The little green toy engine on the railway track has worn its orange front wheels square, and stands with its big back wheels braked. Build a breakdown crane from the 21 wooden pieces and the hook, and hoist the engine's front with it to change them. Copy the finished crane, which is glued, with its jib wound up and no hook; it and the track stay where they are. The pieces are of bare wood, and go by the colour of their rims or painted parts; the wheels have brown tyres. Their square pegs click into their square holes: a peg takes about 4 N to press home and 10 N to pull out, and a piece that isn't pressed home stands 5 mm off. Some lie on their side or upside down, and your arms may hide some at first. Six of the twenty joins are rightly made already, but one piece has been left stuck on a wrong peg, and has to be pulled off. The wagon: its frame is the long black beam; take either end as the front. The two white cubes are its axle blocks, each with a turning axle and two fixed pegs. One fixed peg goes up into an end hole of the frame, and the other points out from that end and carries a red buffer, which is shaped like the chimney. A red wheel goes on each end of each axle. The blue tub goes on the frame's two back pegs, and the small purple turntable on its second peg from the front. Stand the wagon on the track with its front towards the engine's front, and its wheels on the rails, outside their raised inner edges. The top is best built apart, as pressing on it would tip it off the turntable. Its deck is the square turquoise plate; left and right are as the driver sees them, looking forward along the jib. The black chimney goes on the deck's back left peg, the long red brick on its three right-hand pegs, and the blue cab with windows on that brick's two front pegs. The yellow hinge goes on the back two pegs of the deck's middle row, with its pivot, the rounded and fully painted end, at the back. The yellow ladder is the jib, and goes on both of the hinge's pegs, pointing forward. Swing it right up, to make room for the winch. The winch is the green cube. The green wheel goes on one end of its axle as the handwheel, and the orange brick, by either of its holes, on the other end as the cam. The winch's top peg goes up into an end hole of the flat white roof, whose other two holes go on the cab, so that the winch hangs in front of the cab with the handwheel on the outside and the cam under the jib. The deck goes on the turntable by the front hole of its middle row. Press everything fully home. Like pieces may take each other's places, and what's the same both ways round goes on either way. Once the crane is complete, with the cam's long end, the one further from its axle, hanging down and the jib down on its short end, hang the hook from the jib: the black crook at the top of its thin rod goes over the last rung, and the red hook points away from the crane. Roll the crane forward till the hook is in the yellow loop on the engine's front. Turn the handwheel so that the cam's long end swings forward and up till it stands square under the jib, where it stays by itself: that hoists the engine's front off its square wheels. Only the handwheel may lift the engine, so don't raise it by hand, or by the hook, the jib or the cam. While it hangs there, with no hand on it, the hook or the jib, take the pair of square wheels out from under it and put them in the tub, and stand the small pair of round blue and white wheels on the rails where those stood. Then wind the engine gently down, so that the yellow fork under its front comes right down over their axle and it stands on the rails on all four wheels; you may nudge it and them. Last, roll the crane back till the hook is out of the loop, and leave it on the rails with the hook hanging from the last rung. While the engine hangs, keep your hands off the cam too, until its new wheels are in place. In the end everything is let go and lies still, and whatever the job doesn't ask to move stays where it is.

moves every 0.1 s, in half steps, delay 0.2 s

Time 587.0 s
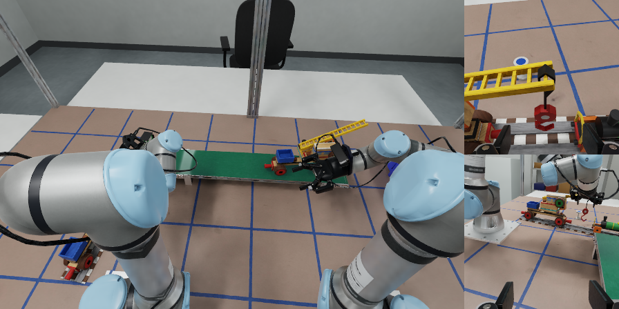C548 R554673371406531484481493598072 L394689395427567514521503598072

L503406470478496496500
L504422474482498498500
L502448480488498499500
L501468488494500499500
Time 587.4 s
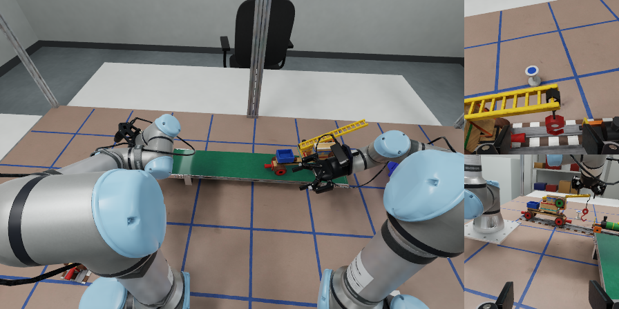C548 R554673371406531484481493598072 L394678392428569506520513597072

L501484492
L500492496
hold
hold
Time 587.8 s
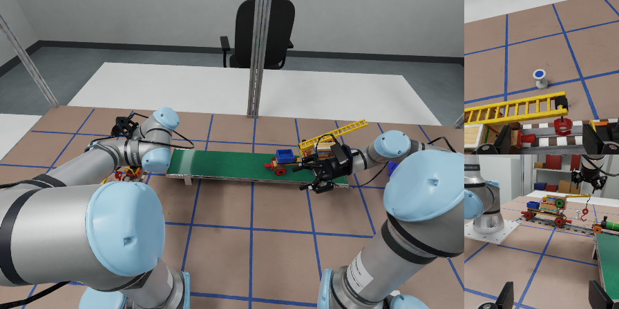C548 R554673371406531484481493598072 L394673390428569503520516597072

L500504498496498500500
L499516494490498499500
L501532488478496498500
L502550478466494497500
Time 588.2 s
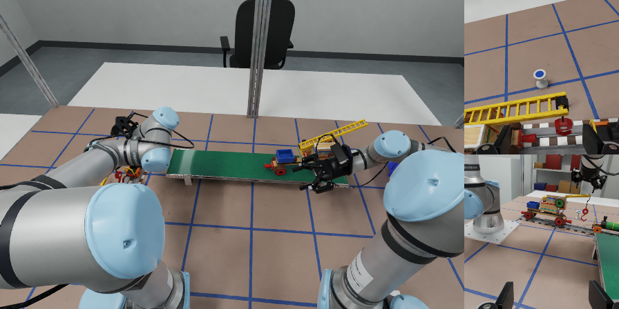C548 R554673371406531484481493598072 L394672390428569503520516597072

L503564466453492496500
L506574453441490495500
L507578441431488494500
L508574431423486495500
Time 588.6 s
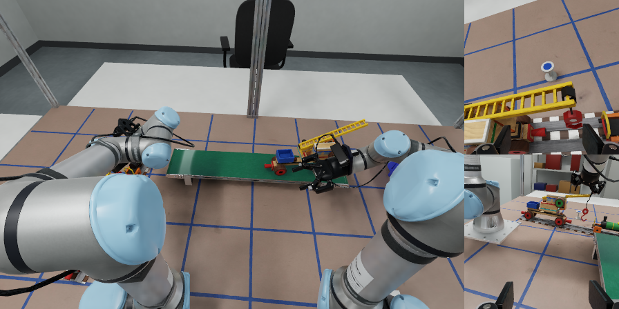C548 R554673371406531484481493598072 L394677388429570493518528594072

L509566423417486497500
L511554419415486498500
L511538419416488500500
L509524423420490499500
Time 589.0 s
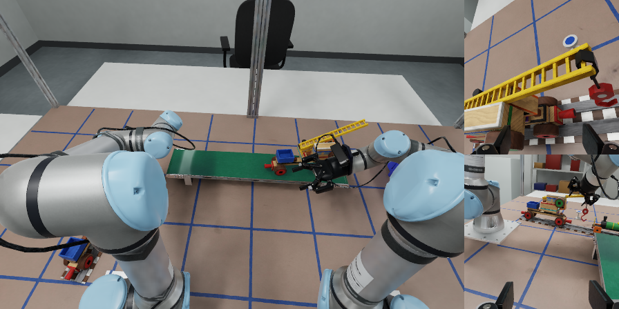C548 R554673371406531484481493598072 L395686380432566468514555582072

L508510431426490501500
L507500441434492502500
L506496453446494503500
L505494465460496502500
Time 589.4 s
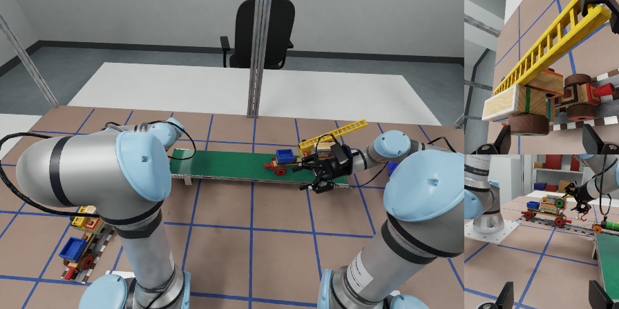C548 R554673371406531484481493598072 L396690371434551445511579560072

L504496480474498502500
L503498490484500501500
L502500496492500501500
hold
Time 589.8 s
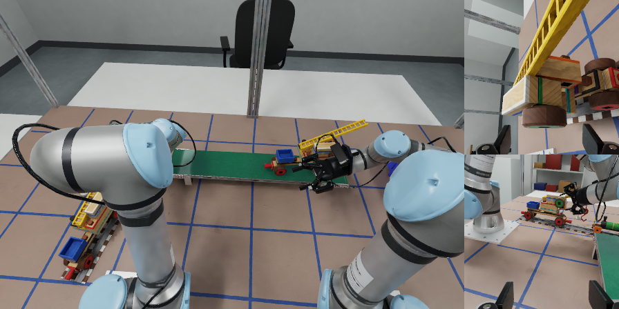C548 R554673371406531484481493598072 L397689366435539435509589545072

hold
hold
hold
hold
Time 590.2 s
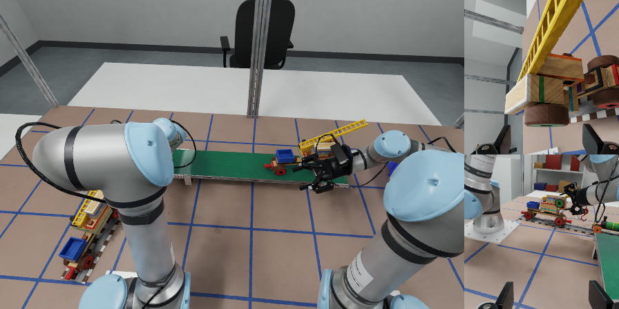C548 R554673371406531484481493598072 L397689366435538434509590542072

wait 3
L495502494500500500492
L493504491500500500492
L489506487500500500492
L487506485
L487506487
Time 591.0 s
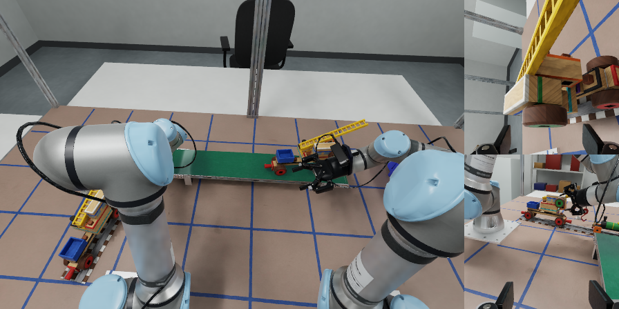C548 R554673371406531484481493598072 L397690366435537434509590542070

L489504487
L489504487
L491504489
L491504489
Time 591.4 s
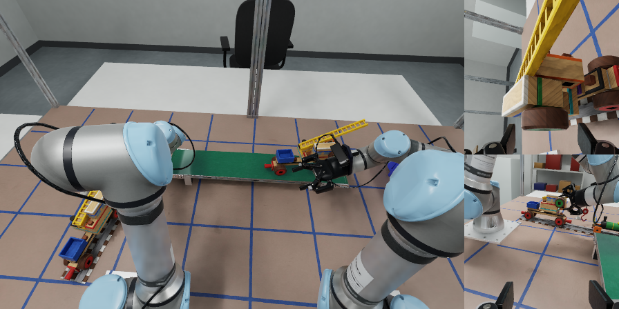C548 R554673371406531484481493598072 L395690364435537434509590543064

L491504491
L491502491
L493502491
L493502491
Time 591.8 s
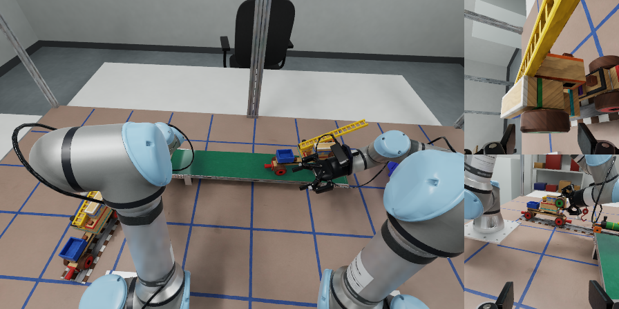C548 R554673371406531484481493598072 L394691363435537434509590543064

L493502493
L493502493
L493502493
L493502493
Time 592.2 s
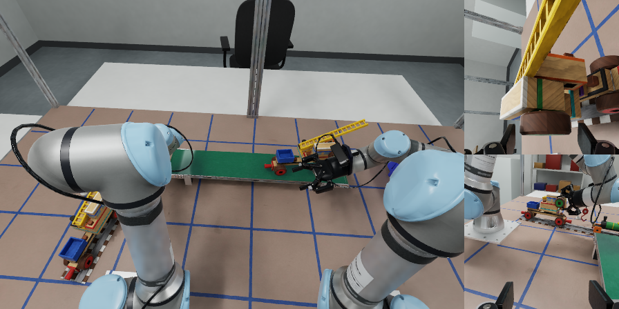C548 R554673371406531484481493598072 L394691362435537434509590543064

L493502493
L493502493
L493502491
L493502491
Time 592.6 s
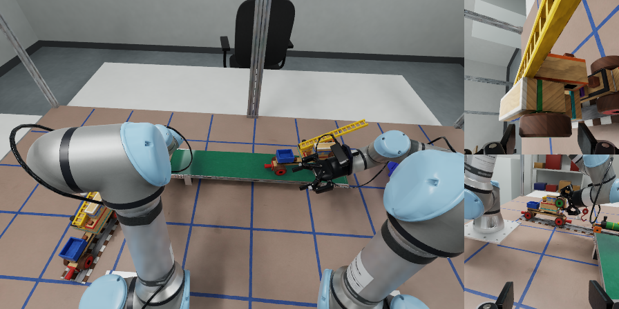C548 R554673371406531484481493598072 L393692362435537434509590543064

L495500492500500500460
L497500494500500500460
L498500496500500500460
hold
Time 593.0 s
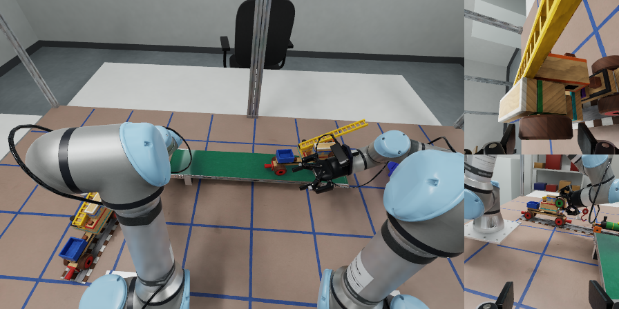C548 R554673371406531484481493598072 L392692361435538434509590543064

L500500498498498500460
L500500498498498500460
L500498498498498500460
L500500500500500500460
